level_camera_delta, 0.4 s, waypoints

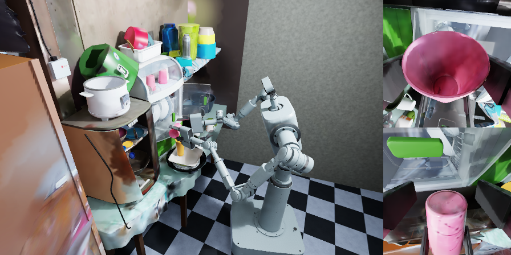R -91 896 1494, -98 15 9, 15 99 -3, 86. L -122 896 1393, -70 13 70, -16 -99 3, 76. Base. Camera 1238, 0 52 85, 100 0 0

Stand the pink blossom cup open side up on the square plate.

R502498506500500500499 L500498500500500499495 B500500500
